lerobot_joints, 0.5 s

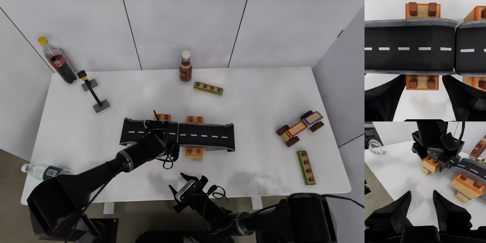R joints 87 97 -27 59 -48 -28, 152 25 50, 64 61 -47, 69 -72 2, 51. L joints -46 94 -62 18 49 -55, 274 87 57, 30 -3 -95, -8 -100 0, 79. Camera 2 13 852, 43 -1 -90, -2 -100 0
{"right_j1.pos": 86.8, "right_j2.pos": 97.2, "right_j3.pos": -27.1, "right_j4.pos": 59.3, "right_j5.pos": -47.8, "right_j6.pos": -28.2, "right_grip.pos": 51, "left_j1.pos": -46.4, "left_j2.pos": 94.3, "left_j3.pos": -61.9, "left_j4.pos": 18.4, "left_j5.pos": 49.4, "left_j6.pos": -54.8, "left_grip.pos": 79}

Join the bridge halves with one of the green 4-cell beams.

{"right_j1.pos": 83.3, "right_j2.pos": 83.9, "right_j3.pos": -33.7, "right_j4.pos": 68.4, "right_j5.pos": -33.7, "right_j6.pos": -42.9, "right_grip.pos": 50, "left_j1.pos": -37.0, "left_j2.pos": 82.6, "left_j3.pos": -61.3, "left_j4.pos": 14.2, "left_j5.pos": 53.3, "left_j6.pos": -43.2, "left_grip.pos": 80}
